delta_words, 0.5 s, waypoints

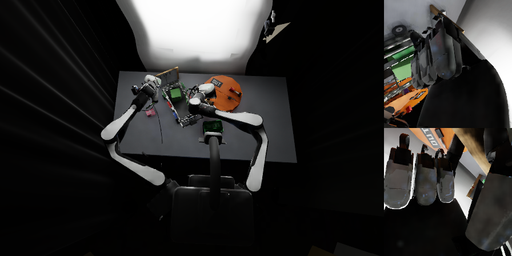R 105 1049 511, -3 100 0, -38 -1 -92, 28, tips 31 101 74, 33 47 80, 25 75 10, 40 75 -2, 55 74 -17. L -215 1068 558, 38 90 -24, -1 26 97, 79, tips 29 -128 72, 32 -23 77, 16 -73 11, 30 -72 -4, 44 -72 -18. Camera 1192, 1 95 31, 100 -2 0

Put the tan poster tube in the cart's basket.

R left 120 up 6 near 18 tipnear 2 cw 3 tipright 5 close 18 L left 7 down 1 near 1 ccw 1 tipright 2 open 5t500500500i500500500
